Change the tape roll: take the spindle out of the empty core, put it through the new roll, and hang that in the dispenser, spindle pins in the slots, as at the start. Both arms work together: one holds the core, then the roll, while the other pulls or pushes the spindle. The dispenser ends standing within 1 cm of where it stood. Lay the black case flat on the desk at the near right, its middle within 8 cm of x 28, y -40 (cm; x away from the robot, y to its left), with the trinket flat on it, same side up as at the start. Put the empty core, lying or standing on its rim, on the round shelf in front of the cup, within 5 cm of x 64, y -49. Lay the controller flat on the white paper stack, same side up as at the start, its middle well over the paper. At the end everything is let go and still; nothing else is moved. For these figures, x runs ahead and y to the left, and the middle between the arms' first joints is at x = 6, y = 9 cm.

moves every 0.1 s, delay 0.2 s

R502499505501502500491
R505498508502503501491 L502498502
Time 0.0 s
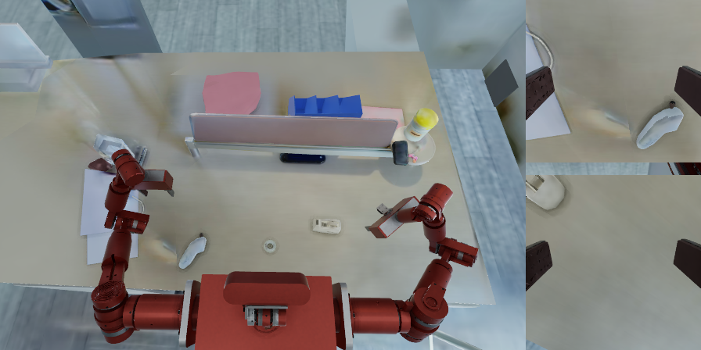C566 R606763326497598520579490560094e647740299 L402757350502600502600499499094e377734318

R513493524505508503500 L502498502
R520490538507513504500 L501499501
R525488547509516505500
R527486552510518505500 L501499502
R528485554511519506500
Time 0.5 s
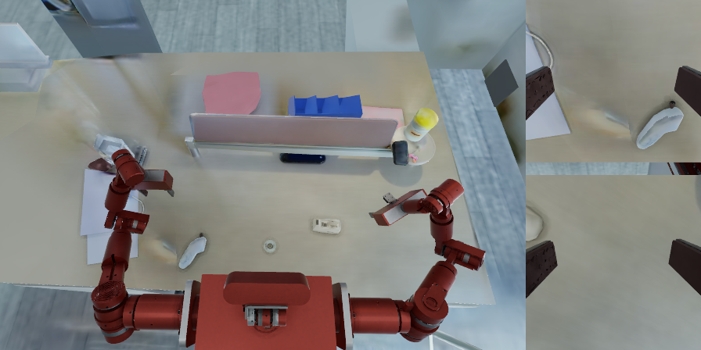C566 R612760340495595529588490546086e650738297 L402757350502600502600499499094e377734318

R528485554511519506500
R527486553510518506500
R525486554510518506500e487503511
R522487548510516505500e483505513
R519489543509514505500
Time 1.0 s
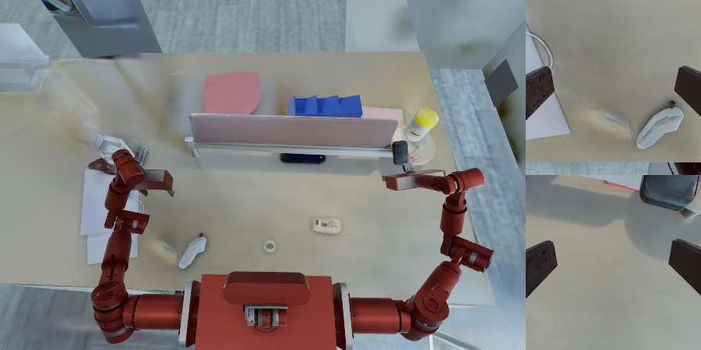C566 R629750373501586551600495506086e652736297 L402757350502600502600499499094e377734318

R514493527505509503500
R506497512502504501500
R503499504e493504503
Re495504502
hold
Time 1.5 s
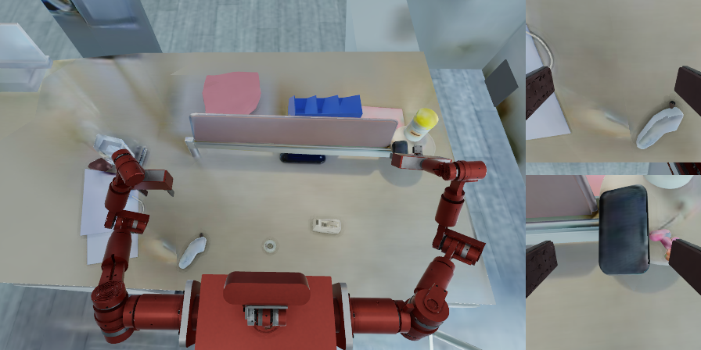C566 R635747386506581559600500491086e647736301 L402757350502600502600498499094e377734318

hold
hold
R502503500500497500504
R504504502500493500500
R508506511500484500500
R511508519500477501500e503497499
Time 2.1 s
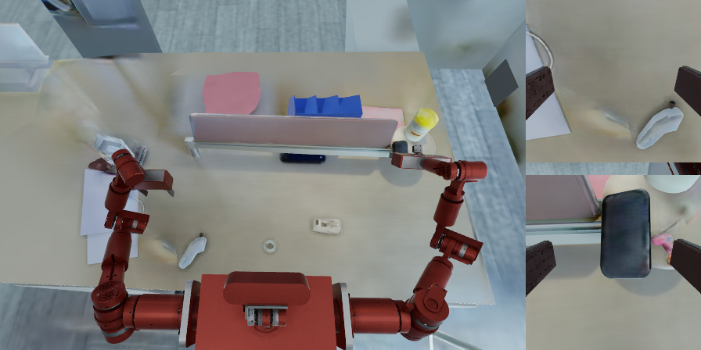C566 R635747387503581559600500495089e646737302 L402757350502600502600498499094e377734318

R510511519500478501500e499496503
R507514518500480500500
R501516514500489500500
R496517510
R496515508
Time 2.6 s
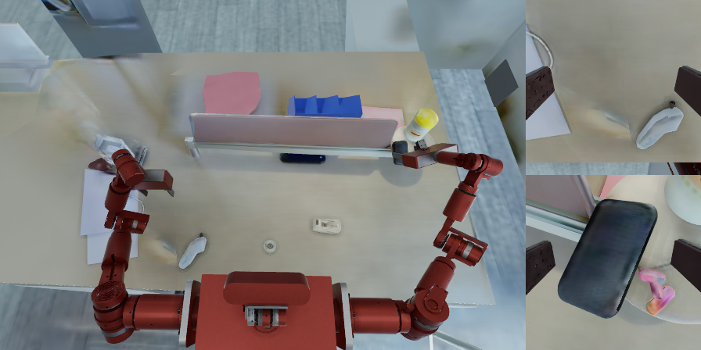C566 R640754395482581556595500531090e647735302 L402757350502600502600498499094e377734318

R497512507e490505505
R499507504e490503506
R499504502
R499501501499499500492
R500500500499499500492
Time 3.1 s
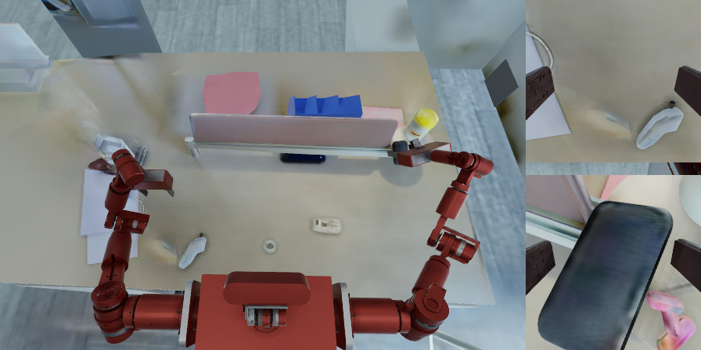C566 R639759399481581556595500532090e644737303 L402757350502600502600498499094e377734318

R500500500500500500483
R500500500500500500483
R500500499500500500483
R501500499500500500483
R501500500500500500483
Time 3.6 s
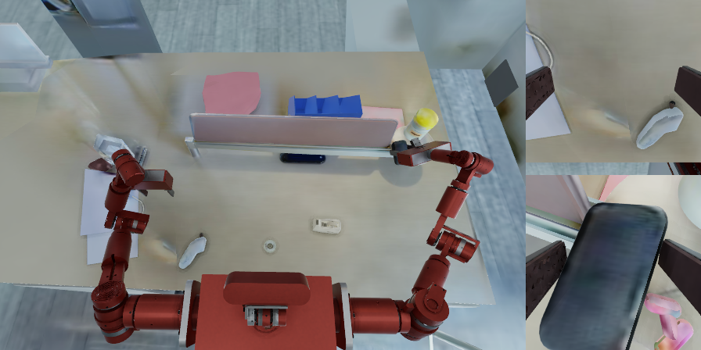C566 R639759400481581555595499533067e644736304 L402757350502600502600498499094e377734318

R500500500500500500483
R500500500500500500492
R500500500500500500492
R500500500500500500492
hold
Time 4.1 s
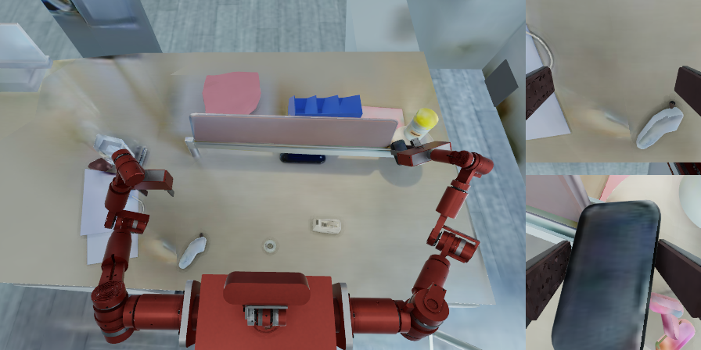C566 R639759400481581555594499533061e644736304 L402757350502600502600498499094e377734318

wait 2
R501493497
R501486495501500501490
R500485485501499501483
R501486475500497500492
R502493456500491500492
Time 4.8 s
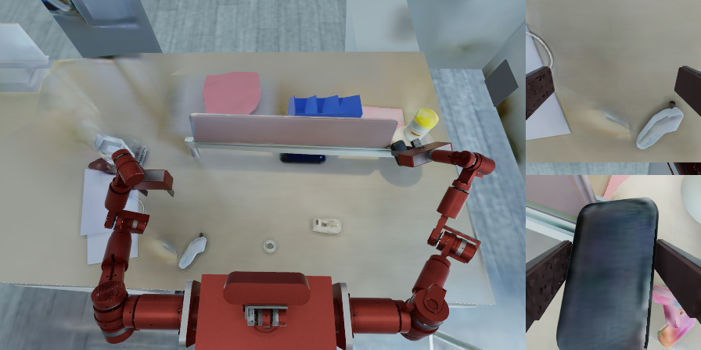C566 R638757397480581555594500534059e645737302 L402757350502600502600498499094e377734318

R502499441500486500492
R502507437499485499490e518517463
R500511437500485499490e516518460
R496520440500485500490
R494527442500485500490
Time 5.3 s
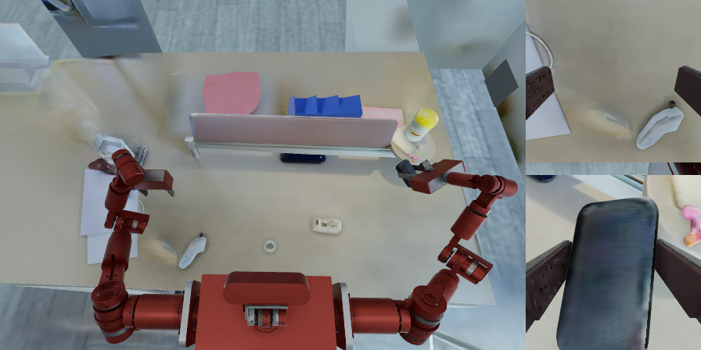C566 R638755370469581550585500553059e653742288 L402757350502600502600498499094e377734318

R492533443499485500490
R491536444499485500490
R489538444499485501490
R488539443499485501490
R489537445499485500490
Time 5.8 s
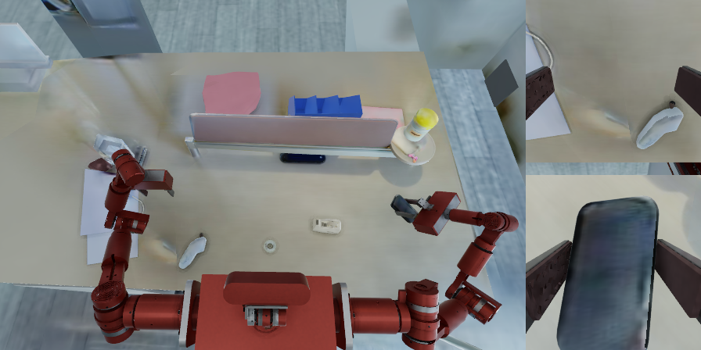C566 R634771339455581539565500576059e657752260 L402757350502600502600498499094e377734318

R491536447499486500490
R494532460499490500490
R497530472499494500490
R499524484
R500520491
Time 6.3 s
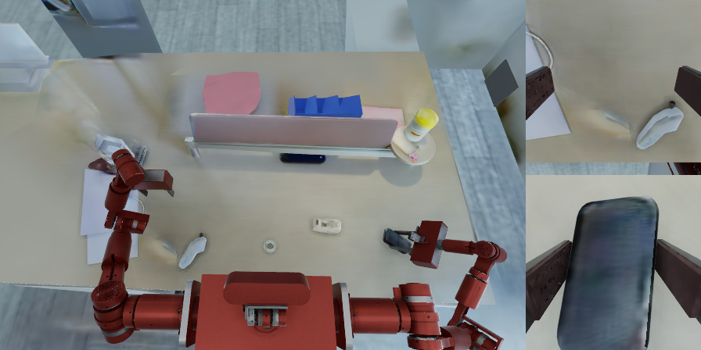C566 R629790313448581526545500590059e654756236 L402757350502600502600498499094e377734318

R500512496
R500506498
R500503499
hold
hold
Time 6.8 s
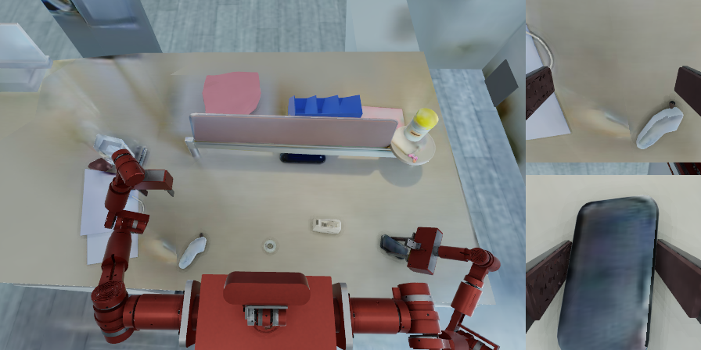C566 R629797309447581525543500590059e651758230 L402757350502600502600498499094e377734318

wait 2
R500502500
R500503500
R500502500
R500502500
R500502500
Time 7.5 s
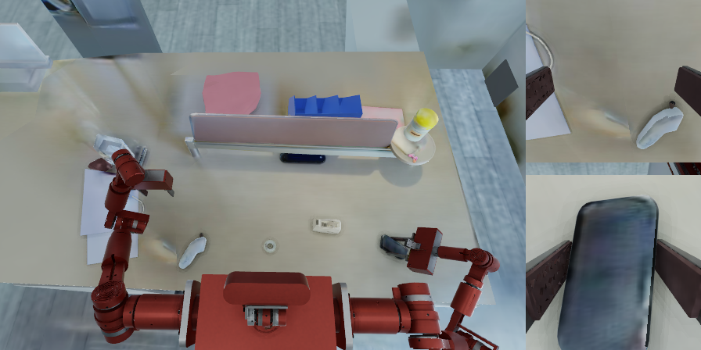C566 R629797309447581526543500590059e650758230 L402757350502600502600498499094e377734318

R500502500
R500502500
R500503500
R500500500
R500500500
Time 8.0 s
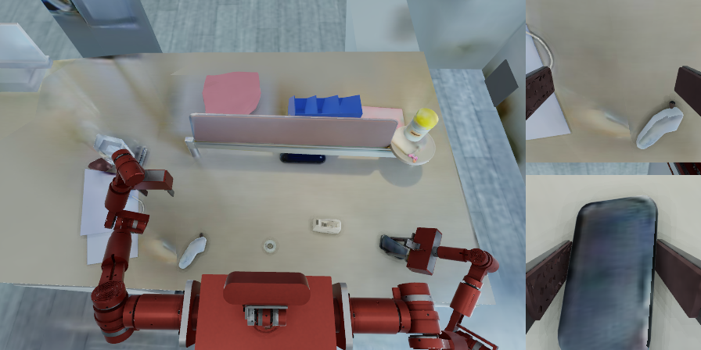C566 R629798310447581526544500590059e650758230 L402757350502600502600498499094e377734318

hold
R500500500
R501499499
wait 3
R500500500500500500519
R500500500500500500519
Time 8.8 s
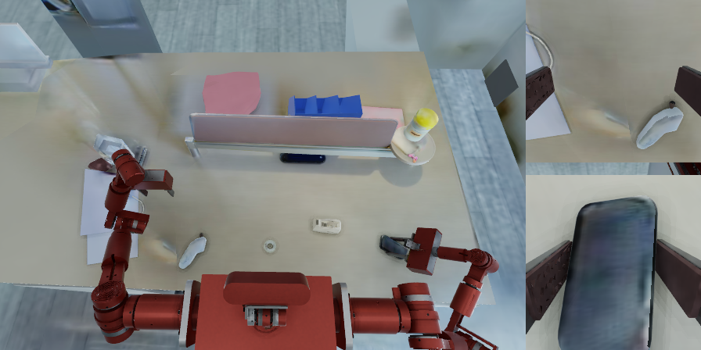C566 R629798309447581526544500590058e650758230 L402757350502600502600498499094e377734318

R500500500500500500508
hold
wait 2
R500491502
R500481503
R501472510500501500492
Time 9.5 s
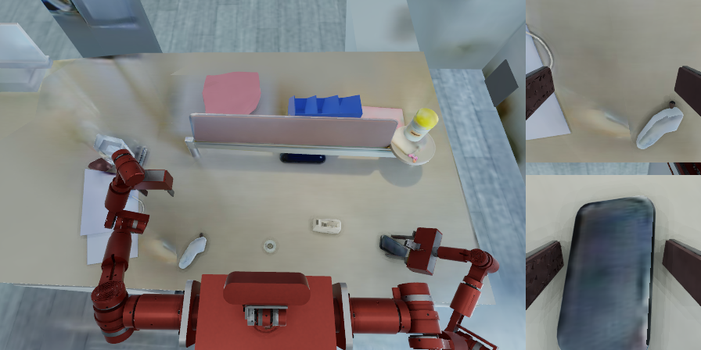C566 R629798309447581526544500590076e651758231 L402757350502600502600498499094e377734318

R504465517500503500492
R511464534501507500483
R517466547501510501483
R518464552501512501490
R517463553501512501494
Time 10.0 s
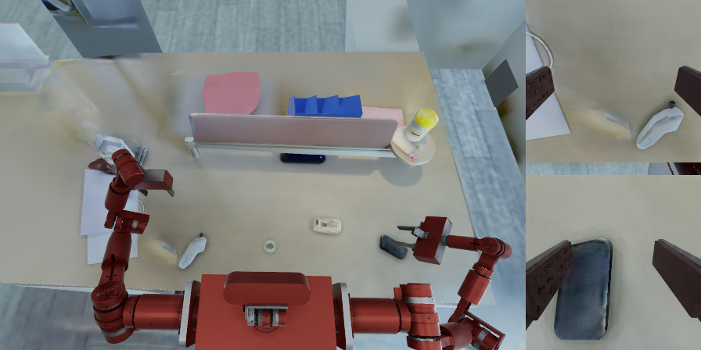C566 R632782320448580530551501586058e656754243 L402757350502600502600498499094e377734318

R517463554502511500500
R517463554502512500500
R515463554502512501500
R514464554502511502500
R515472557502512501500
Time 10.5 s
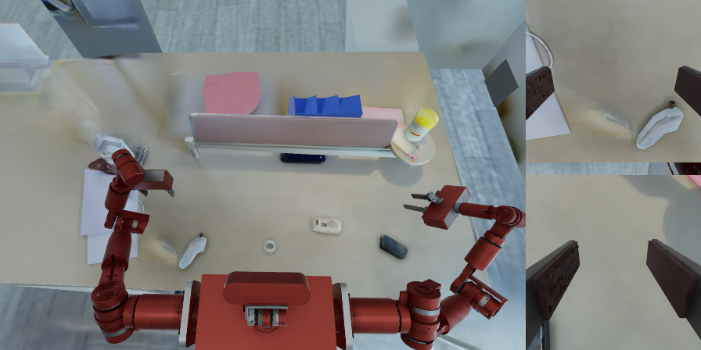C566 R642763349456579542569501572051e660746269 L402757350502600502600498499094e377734318

R515479559502513501500
R513488556501513501500
R511495552501512501500
R507498533501508501500
R503499516501504500500
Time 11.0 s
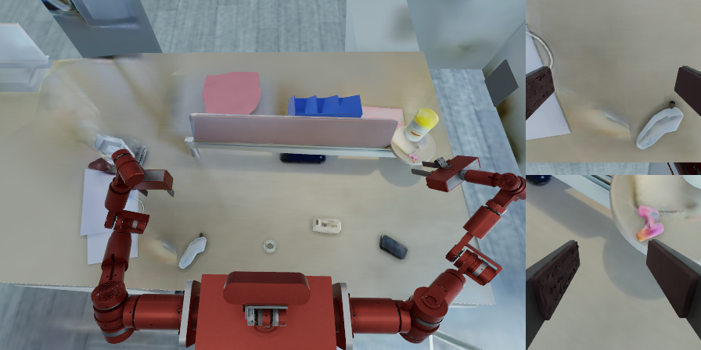C566 R650753379466578553584501554051e656736291 L402757350502600502600498499094e377734318

R501500507
hold
hold
hold
R502504505500500500495
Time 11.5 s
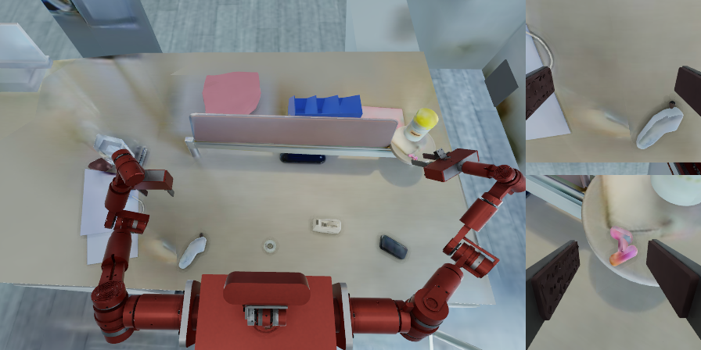C566 R652753386469577555587500549051e654734295 L402757350502600502600498499094e377734318

R503509510500500500495
R501512513500500500494
R499514514500500500495
R497514510
R496513506
R497507504
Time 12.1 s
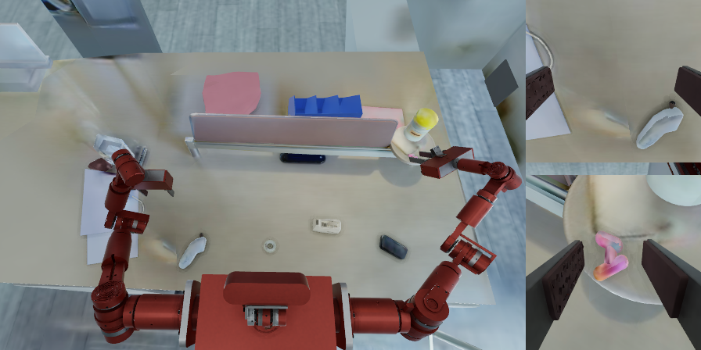C566 R652758392469577556588501548044e652734297 L402757350502600502600498499094e377734318

R498502502e494501505
R500502500499500500495e495500504
R499501500499500500495
R499500500500500500490
R500501499500500500490
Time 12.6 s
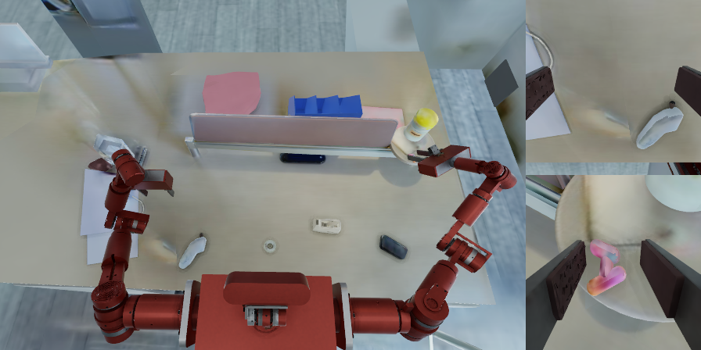C566 R652759394469576557588499548041e650735299 L402757350502600502600498499094e377734318

R500501499499500500490
R499501499499500500490
R499501500500500500490
R500501500500500500490
R500501499500500500490
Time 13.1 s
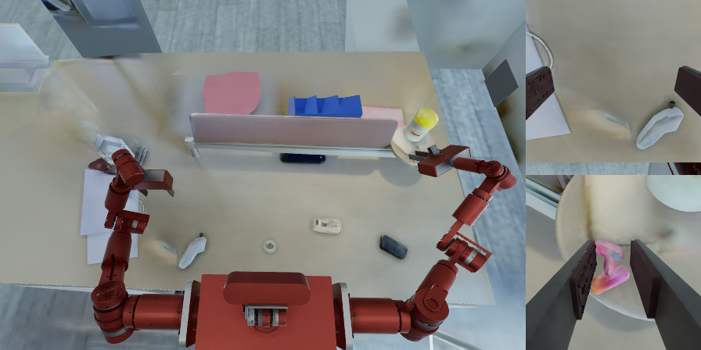C566 R652759394469576557588499548022e650735299 L402757350502600502600498499094e377734318

R499501499499499500491
R499501499499499500492
R500500499500500500495
R500501499500500500495
R500501500500500501505
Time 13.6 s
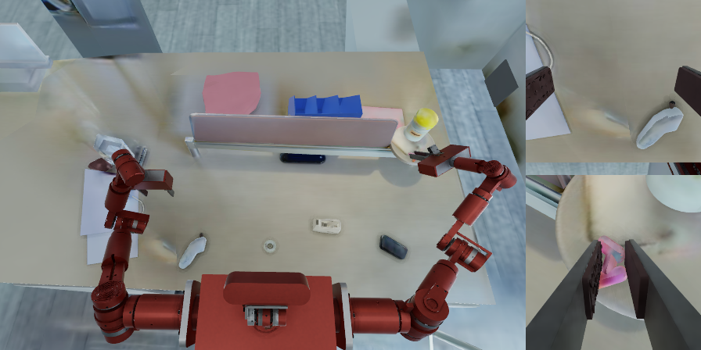C566 R652759394469577556587499549017e650735299 L402757350502600502600498499094e377734318

hold
hold
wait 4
R500492496
R501483493
R496486478500497500500
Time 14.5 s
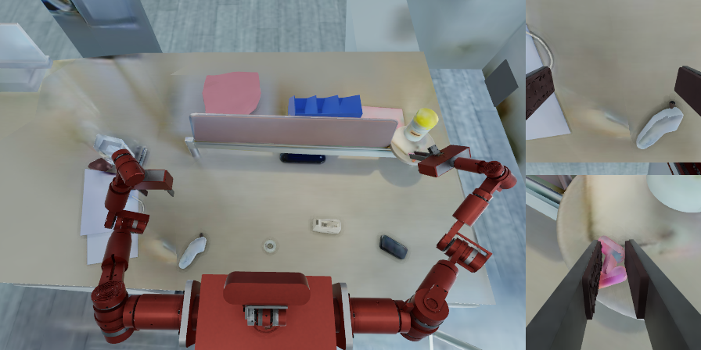C566 R651759393468576556587500549017e651735298 L402757350502600502600498499094e377734318

R491490463500493500500
R487499449500489500500
R484505441500486500500
R485517440499486499500
R486523442500487500500
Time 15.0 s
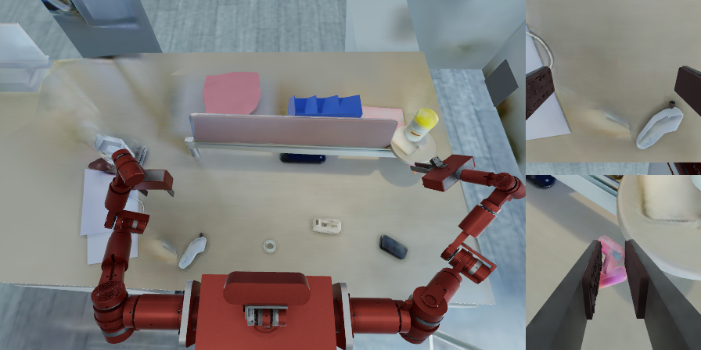C566 R646755375461576551580501560017e654739289 L402757350502600502600498499094e377734318

R487528442500488500500
R487530443500489500500
R486531443499489500500
R485532443499488500500
R485531442499488500500
